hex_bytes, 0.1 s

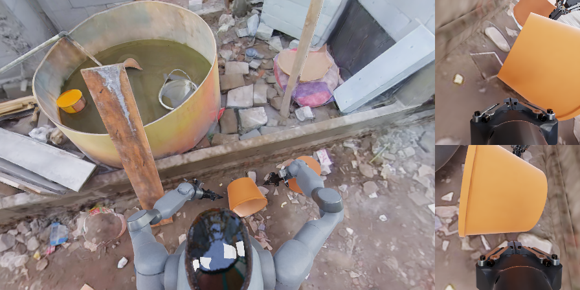R 291 1424 499, -51 86 -2, -30 -16 94, 0. L 17 1492 434, 73 68 6, 52 -50 -69, 0. Camera 1568, -1 87 49, 100 1 0

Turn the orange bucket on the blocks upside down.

85981C88B80E8107CDFFF82285C85A80B8067D6FFF
